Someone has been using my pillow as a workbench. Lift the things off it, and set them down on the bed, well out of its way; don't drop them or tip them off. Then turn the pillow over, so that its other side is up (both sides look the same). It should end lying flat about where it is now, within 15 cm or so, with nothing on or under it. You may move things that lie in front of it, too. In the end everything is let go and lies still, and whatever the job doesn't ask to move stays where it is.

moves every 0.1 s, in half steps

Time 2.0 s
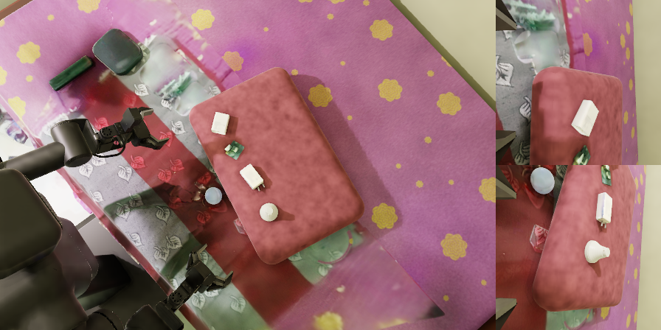C579 R478809238557558558572497431107e396729156 L428809345571557541550500413107e322743283

R516496514494500506476 L527494490501514509470
R531490527489500512476 L554490480501530516470
R558474551484498515483e578542512 L589472477501544521477
R569472561479498520500e609558531 L604472470503552527494e565514627
R578460576478496518500 L617464472504556526500e591508637
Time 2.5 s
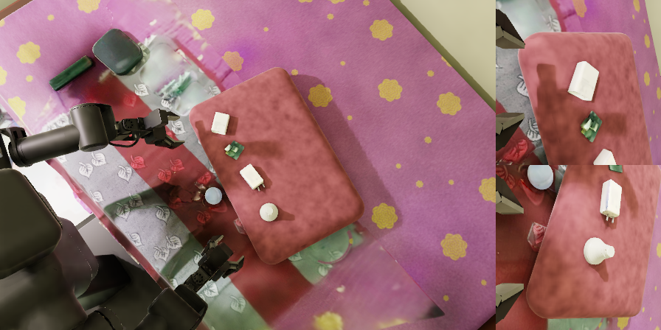C579 R487808246545576546573499431083e411737162 L444807338568572517518506402077e332745302

R579460578478498521500 L613466469503558527500
R583458580479498520500 L612468472503556527500
R587460578479498520500 L612470475504554528500
R581466572479498520500e659500617 L610472476504554528500
R578464571479500520500e685460584 L608470477505554527500
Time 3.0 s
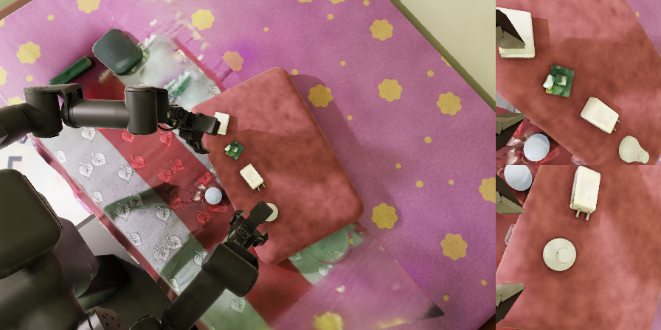C579 R503802264526592530574501433083e443747190 L471801328546587485465502406077e365738328

R572474547479500516500e663444556 L588476485507544522500
R562478539482500516500e638438555 L570480491506534517500
R547482522489500509500e583458538 L532494499503518512500
R527490505 L512496504504506502500
L498504504
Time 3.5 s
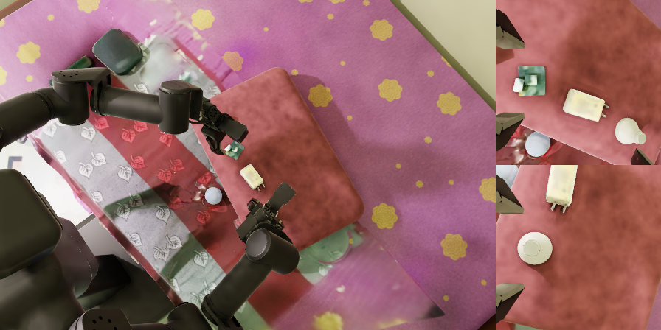C579 R512798270518596522574501433083e465738198 L482798326533592479447500415077e386728333

hold
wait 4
R503528505 L507528496
R507554512 L515554490500498500500
R507560512 L512564485
R507554512 L513556487
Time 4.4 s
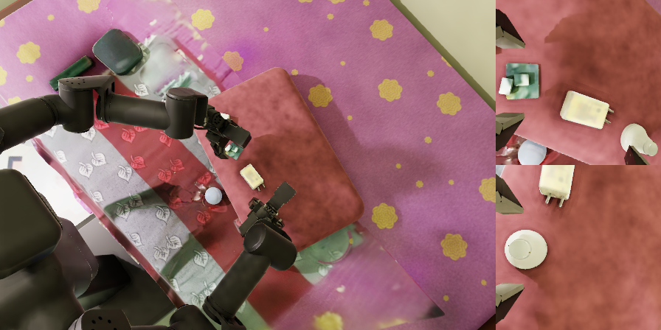C579 R513809272518596522574501433083e467737198 L485808324534592480447501415077e389730328

R509548511e522484505 L514548491
R508542509e521484508 L512544490
R508522502496500498462 L507524496498498501460
R504504502499500498462 L500506500498498501460
R501498506502500499474 L501498502500500500460
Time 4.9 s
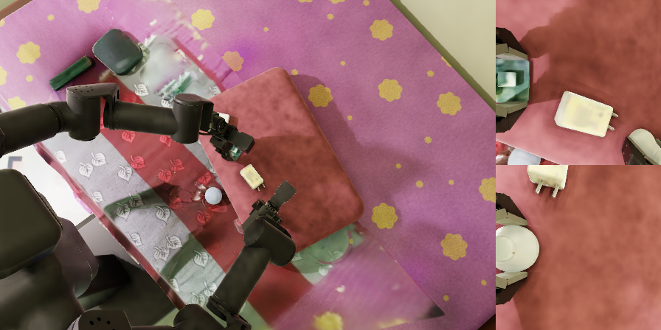C579 R515815273518596521574500433058e470735199 L487814322534592479448500415052e393730324

R499500503500500500488 L499500503500500500460
R499500503500500500488 L499500503500500500460
R499500503500500500488 L499500503501500502460
hold
hold
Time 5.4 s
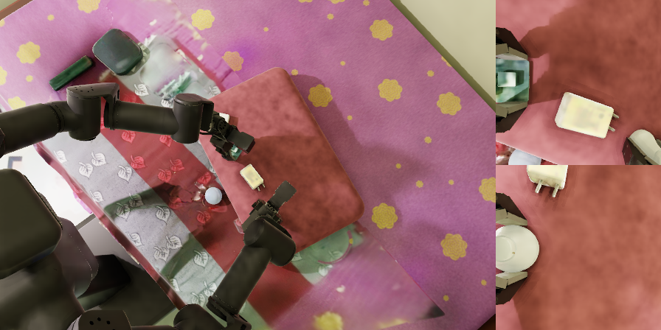C579 R515815273518596521574500433058e470735199 L487814323533592479448500415052e392730325

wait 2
R499474498 L496466500
R498448497 L490432504
R500420486 L475404513500496496490
R504406472502504499490 L454392522500490496490
R514432439502508499490e505490440 L417438533499482498490
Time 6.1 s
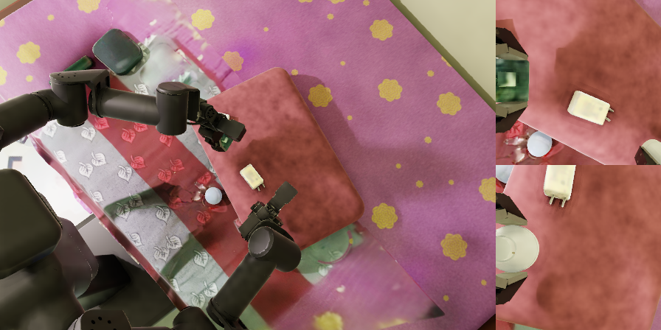C579 R513799269518596521574501432058e469735194 L478797328534592482453500412052e381730333

R520462415504510500490e510480411 L397484536498476497490
R527504386496512498490 L380524542499472498490
R521526395499512498490 L383532540499472498490
R519536396499512498490e496468408 L381536540497472499490
R520536393497512499490e497460412 L382536541497472499490
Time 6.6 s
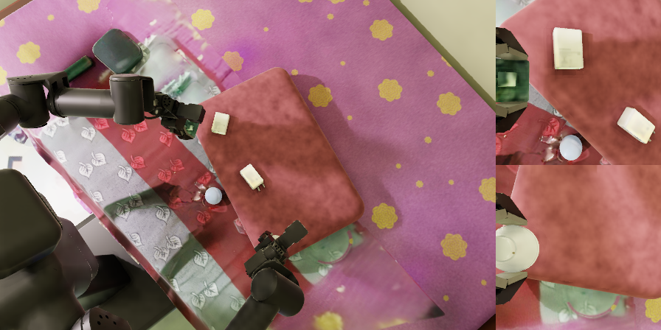C579 R519802244521596520566501425058e468729172 L448802339538592491477500403052e352736332

R519538391496510500490 L381536544500472500490
R517538395498510501490 L383534543500472500490
R521534395499510498490 L380534542499472498490
R522536392497512499490 L379536545499472498490
R519538391498512501490 L377538544498472501490e410482462
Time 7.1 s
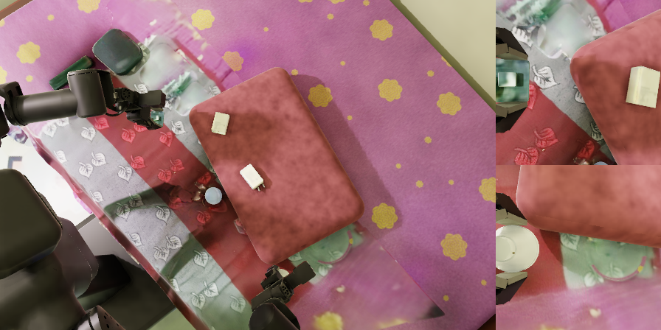C579 R524811218522596518558501419058e465722157 L418812351540592500502500400052e326736323

R519536391497512499490 L378536546499470503490
R519536391497512499490 L377536549501470502490
R520536393498512501490 L376538547500470500490
R521538397497512499490 L375538545500470500490
R519540403497510499490 L374538548501470502490
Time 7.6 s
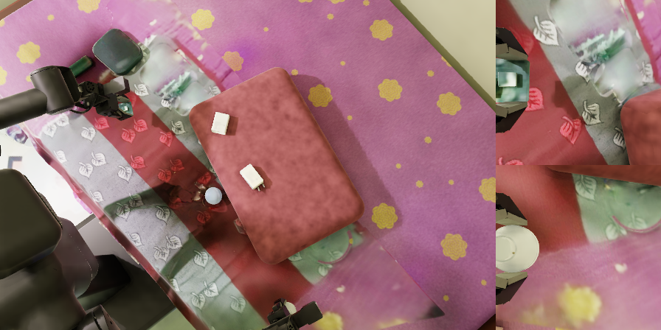C579 R530821193524596515550501413058e463717151 L388821363538592511527500404052e310732312

R512550433498508501490 L376538547499470503490
R508558460 L376536547498470501490
R504562491 L393542541500474500490
R503562498 L408552534500478500490
R502548503 L451556516500488500490
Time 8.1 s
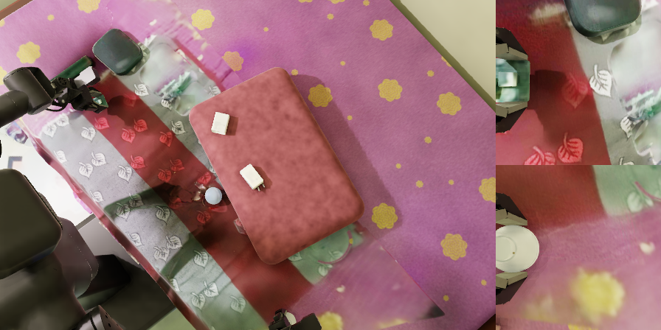C579 R530837185524596513548500412058e463723157 L362833372534592518547500412052e306731306

R502536503 L484558508
R504524502 L507540500
R504516502 L504526500
R504506502500500500521 L505510504499500498522
R504500502500500500521 L504502500499500498522
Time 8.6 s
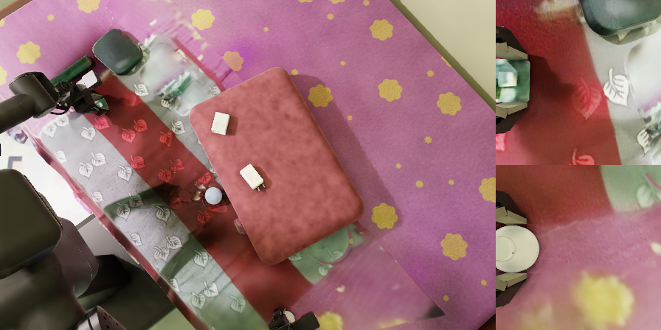C579 R530842185524596513547500412062e463727161 L360841373534592518548500412053e310734307

R504498502500500500516 L506498501502500499518
L504498502502500499505
L506498501
L503498501
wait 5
R497464502502498499500 L504468495500502500517
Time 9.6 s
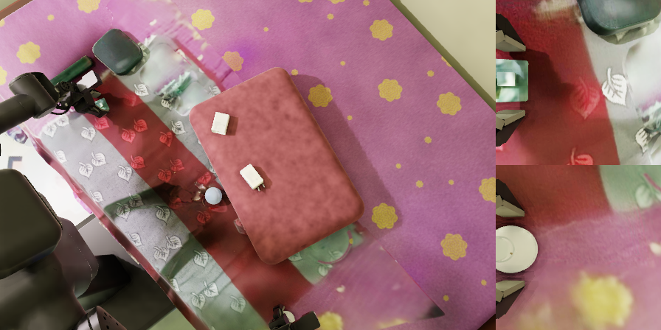C579 R531841186524596513547501412078e463725160 L361840372535592519548500412074e310734307

R490430504 L508436490500504500517
R483414537503478498500 L553432486500512500512
R471414575504462500500 L592444478500520500500
R468436607506452499491 L622452473501524497500
R471458620508444497491 L625458473502522499500
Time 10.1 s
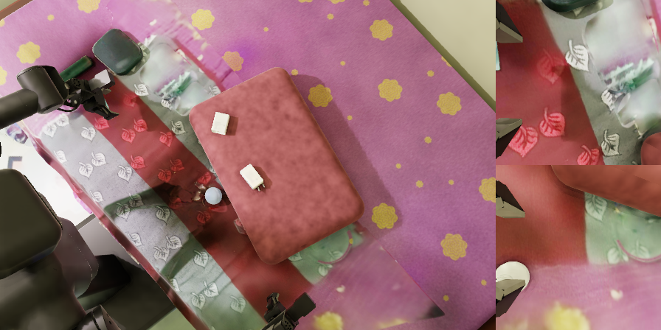C579 R525822202520595524570503429073e465716151 L379826367536592513536500407088e310732310

R468468629511442498494 L628460474502524499500
R475464629511444498500 L629460476502524499500
R473464630511444498500 L626460475502524499500
R475462634510446496500 L629458473501524497500
R471464634511446498500 L628460474499524498500
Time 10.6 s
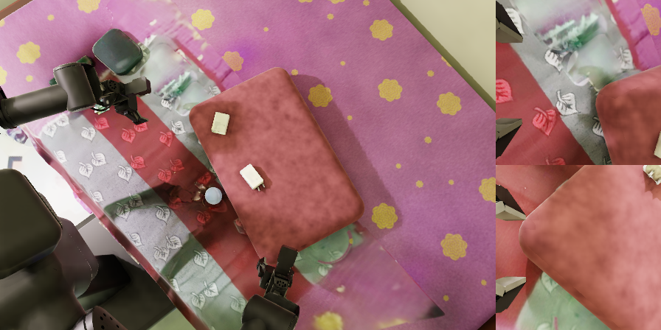C579 R519815231506593537595506469070e472716158 L408817361538592507518500402088e322736320

R472462636511444498500 L629460476499524498500
R475462634510444496500 L627460477502522499500
R474462635511444498500 L626460475502522499500
R474464632511444498500e525518581 L625460473500524500500
R476464631510446496500e523518589 L623460477500524500500
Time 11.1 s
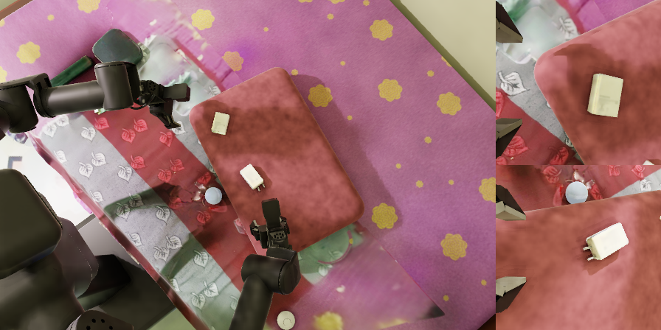C579 R510805268484589542596505526070e480720178 L442807353539592498495499400088e348737331

R473466630511446498500 L623460477502522499500
R477466628511446498500 L620462477502522499500
R484472602508456497500 L599468480500518500500
R488476583506466499500 L578474489503514501500
R495490541503484498500 L540488496501508502500
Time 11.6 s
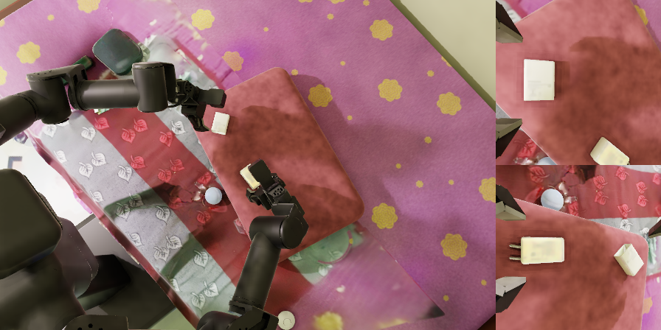C579 R505798294468586539579501562070e484720200 L467799347539592492480500402088e370732335

R500496514 L512496500
L496502505
L497502502
L497502502
L497502502
hold
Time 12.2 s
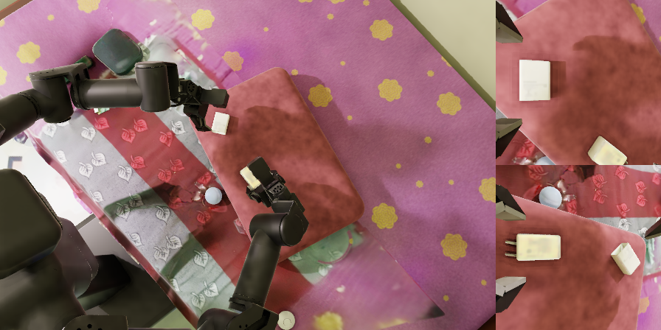C579 R505798295469586540578500562070e484721202 L468799348538592491479500402088e373732335

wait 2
R490524511 L509528499
R479548523 L518554496
R471558525 L521562492
R476554522 L520556494
R481546519 L519548497
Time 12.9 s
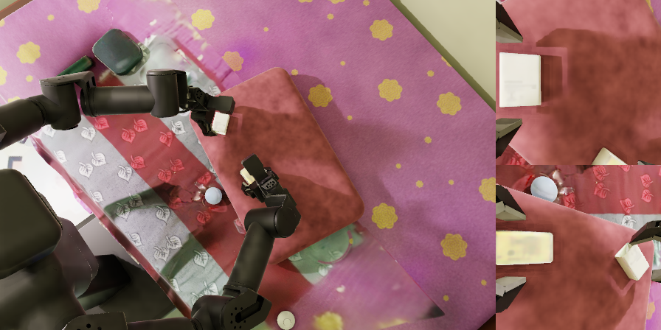C579 R501809300469586540578500562070e480724209 L472811347538592491479499402088e378733331

R483540518 L517542497
R490524511498500501462 L509522499502498499463
R495508503498500501462 L503506501502498499463
R501498502500500500475 L502500499500500500473
R501498502500500500489 L502500499500500500488
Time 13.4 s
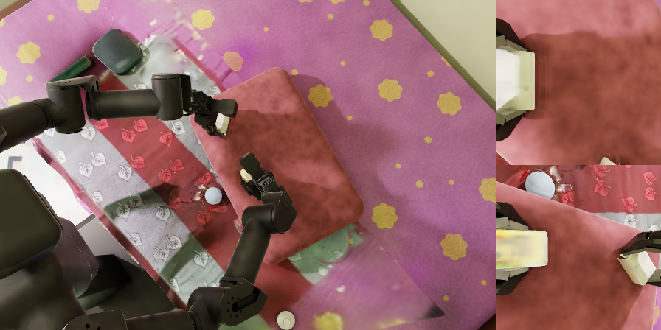C579 R499813302469587539578500562044e479725212 L474815346539592492480500402065e380734330

R501498502500500500489 L500500500500500500488
R501498502500500500489 L500500500500500500488
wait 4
R506466491 L496476500
R513432480500504500490 L489452502
R536424444502520499490 L467438511502494499490
R550436414503534501490 L443436519502490499490
R556478387500544500490 L422472526499484498490
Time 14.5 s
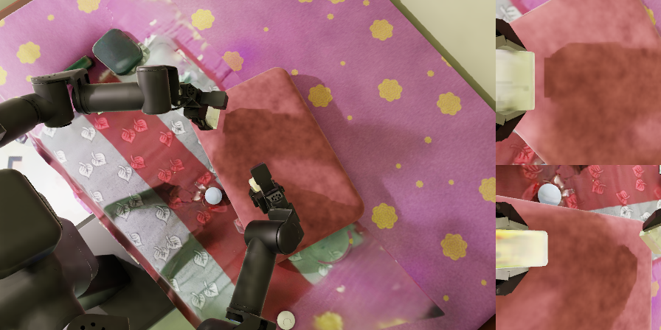C579 R508799288477587544589500546044e483721193 L465803349539592494485500401065e370734333

R558506381502550499490 L410504530499480498490
R554520376500552500490 L399530528498478501490
R558522374498552501490 L402534528500478500490
R557520377499552503490 L402536528500478500490
R558522374498552501490e461498427 L405536529500478500490
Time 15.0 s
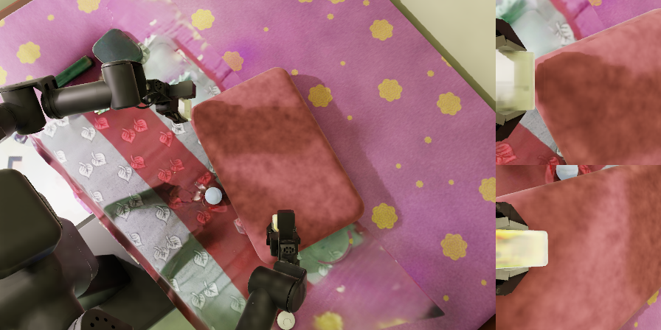C579 R524803258500586551600500500044e477719170 L441810357539592502505500400065e349739329

R558522374498552501490e460500436 L403536530500478500490
R556522375501554502490 L403536530498478501490
R560522370498554501490 L401536531498478501490
R560522370498554501490 L403534530500478500490
R561520372497554499490 L400536529500476500490
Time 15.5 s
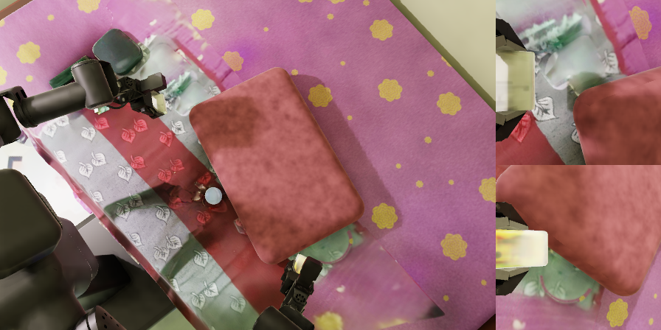C579 R540808227524586545588501452044e469719158 L417819365538592510524500403065e332740321

R561520372497554499490 L403536530500476500490
R557530379500550500490 L401536531500478500490
R550542388501546502490 L400538529498478501490
R533560425501532502490 L402540528499478503490
R521570458500518500490 L407540528499478503490
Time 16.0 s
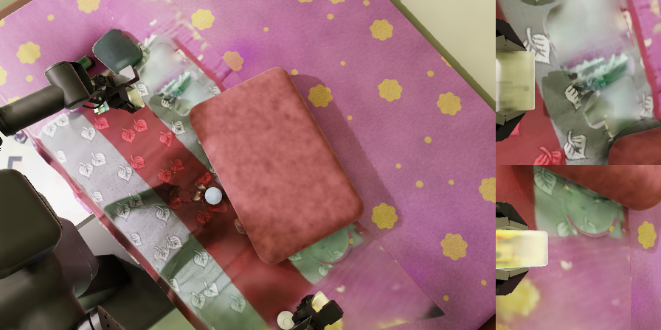C579 R552819201538587532564500423044e465723159 L393828373536592517542500409065e322739314

R507578489500508500490 L438548518498486501490
R503580498 L469558510500492500490
R501574502 L491550501
R501564502 L500538496
R503542501 L503524501
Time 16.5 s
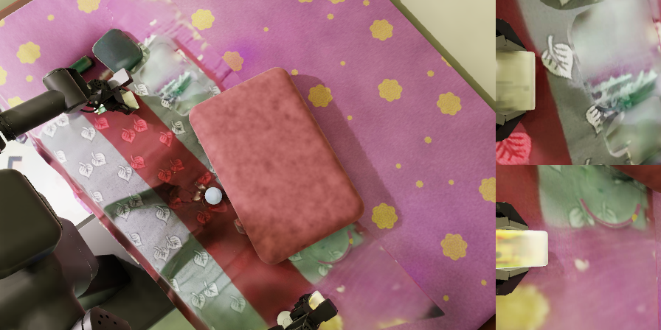C579 R552837200539587532563500422044e468731174 L387840375535592519547500412065e324740312

R503526501 L502518499
R504510500500502500522 L503508501500500500521
R501504502500500500522 L503502498500500500521
R502500499500500500516 L502500499500500500516
hold
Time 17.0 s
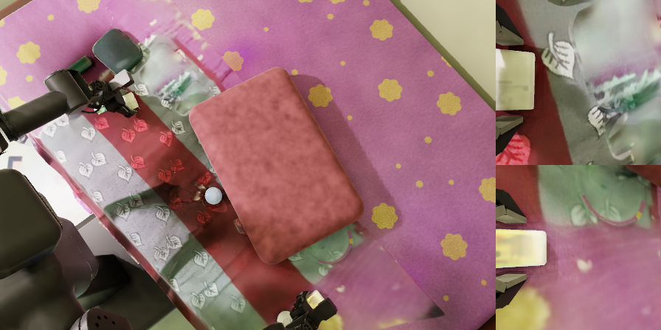C579 R553840200539587531562500422064e469731178 L387842375535592519547500412084e325741312

hold
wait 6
R493472497500502500500 L504468488500504500500
R485446495503504501500 L506436472
R480442506514516508500 L538444443502512496500
R474456519526532515500 L570466411501520494500
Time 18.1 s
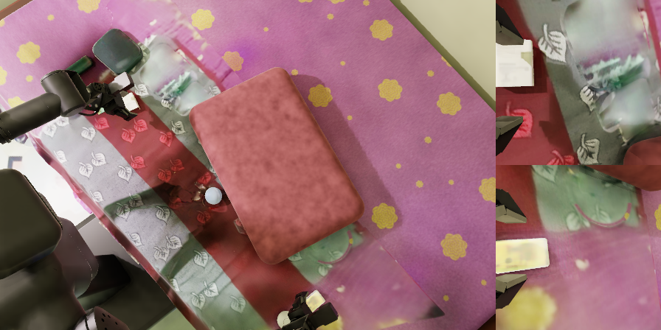C579 R549831201538586534553510416064e464730167 L392832366536592517542500409084e320740309

R481476531530540514460 L586484389500522496500
R486494535528542515460 L590486391500522496500
R483502541531542519460 L592488390499522494500
R488498541531542516466 L594486394500522493500
R489500535531544516478 L593486392500522496500
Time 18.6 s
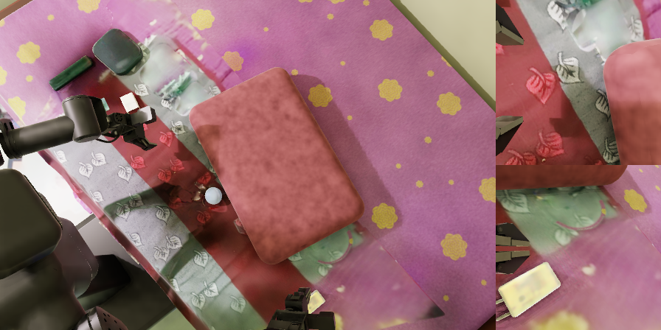C579 R545829211540582542514540409003e457735169 L415829338542590510524499403084e325743303

R486502537532544518493 L594486394500522496500
R487500536531544516500 L595484395500522493500
R486502535531542516500 L591486393501522494500
R487502536531542516500 L593486392500522496500
R491500534530544517500 L596484393499522494500
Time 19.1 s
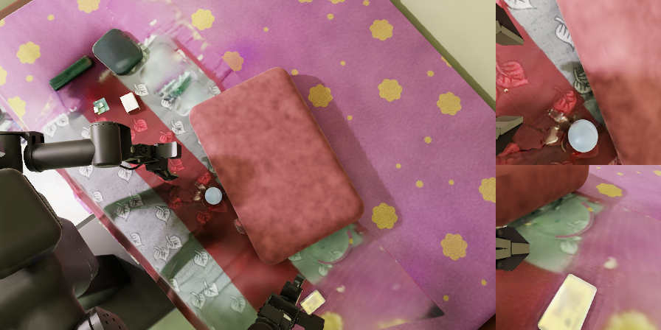C579 R541830221545575548472563427000e448742177 L438825311547588501504499400084e338748299

R487500536530544517500 L590486396501522494500
R489498535531544516500 L588488395502522496500
R491500527525534513500 L575490413501518497500
R496500519518526510500 L561492431500514496500e554504504
R504496510509514504500 L529498467501508497500e528500511
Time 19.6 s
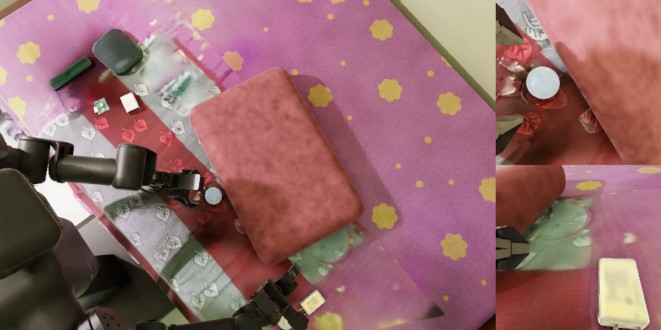C579 R538831229550571549445570455000e440747187 L457823289550586494489500401084e352751297

R504496502 L508500495
R507496496 L499502503
R505496497
R505496497
R505496497
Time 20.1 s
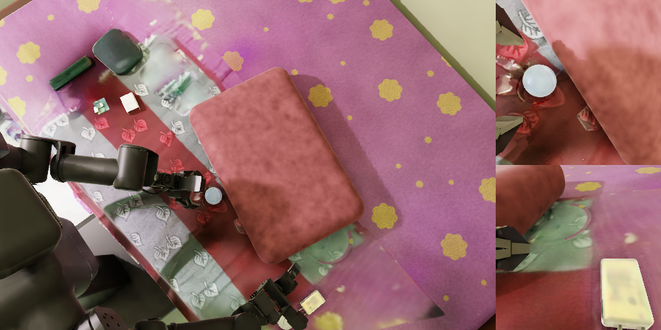C579 R538830229551571549445570456000e440747187 L457822289551586494488500401084e354751297

hold
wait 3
L516530499
L533560496
L536568494
L536566494
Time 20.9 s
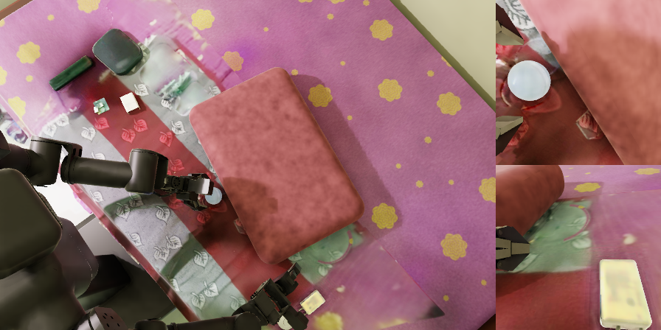C579 R538830229551571549445571456000e440747187 L463834289551586494488500401084e361751296

L531556497e557492512
L526546496e553490516
L517524504501500502462
L506506499501500502462
L502498499500500500472
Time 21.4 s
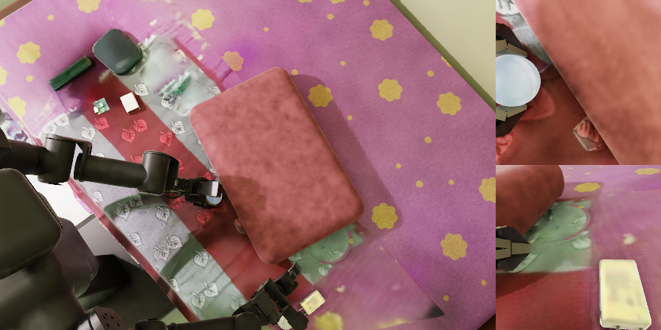C579 R538830229551571549445571456000e440747187 L468841288550586494488500401058e369749298

L500496500500500500489
L498498501500500500489
L500496500500500500489
hold
L502498496
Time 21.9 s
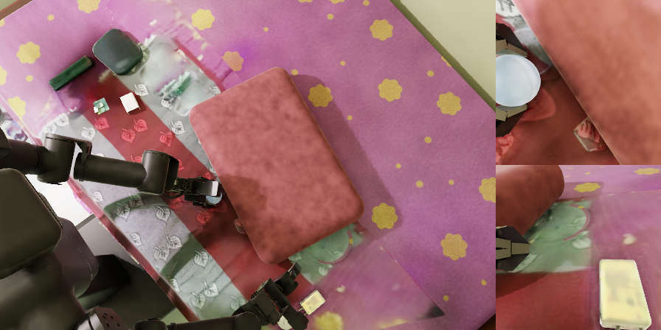C579 R538830229551571549445571456000e440747187 L467841288550587494488500401058e368749298

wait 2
L494464499
L488430500
L481402522501496497490
L469390541501492497490
L455414575501484497490e437494542
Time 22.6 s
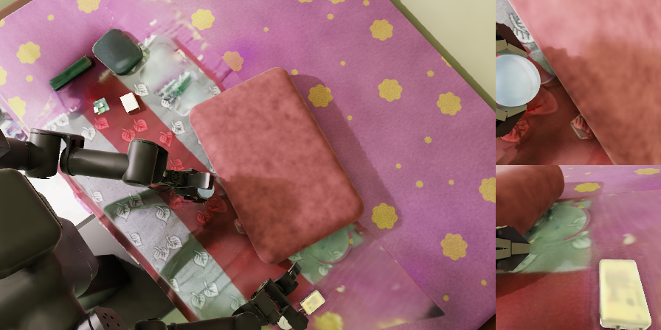C579 R538830229551571549445571456000e440747187 L461821293550587495492499400058e358750302

L447444600501480497490e435490543
L437476622503478501490
L440488618500476500490
L436494620500476500490
L437494622502476499490
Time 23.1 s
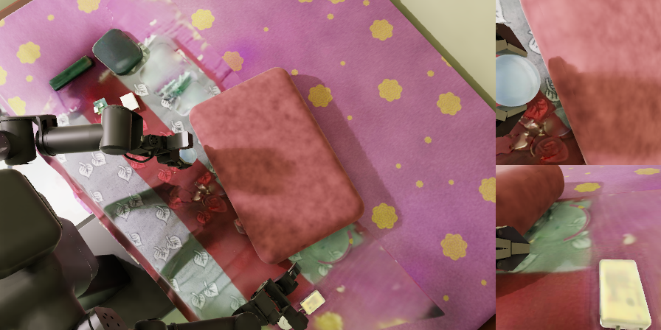C579 R538830229551571549445571456000e440747187 L446815322550587506512500401058e343747311

L436494620500476500490
L435494619500476500490
L436494623502476499490
L435496621500476500490
L431496624501476502490
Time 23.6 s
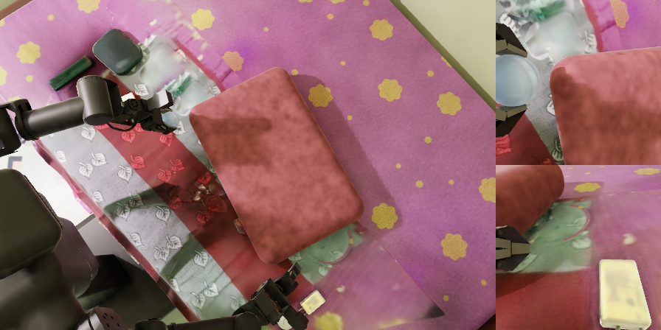C579 R538830229551571549445571456000e440747187 L430814352548586516532499405058e333742316

L434494624501476502490
L433496622500476500490
L434496624500474500490
L438508615501476502490
L447518607502480499490
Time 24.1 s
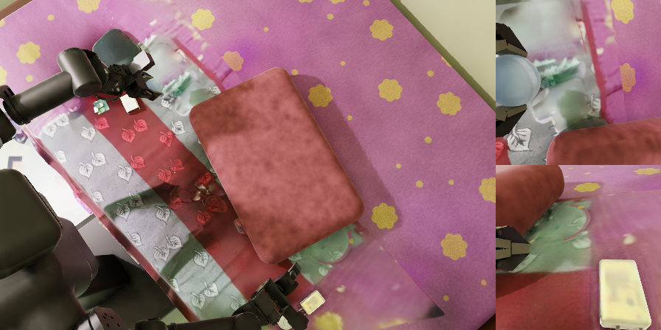C579 R538830229551571549445571456000e440747187 L414815382544586525550499414058e331739321

L462546571500486500490
L474566542501490502490
L490578511
L497582499
L501574497
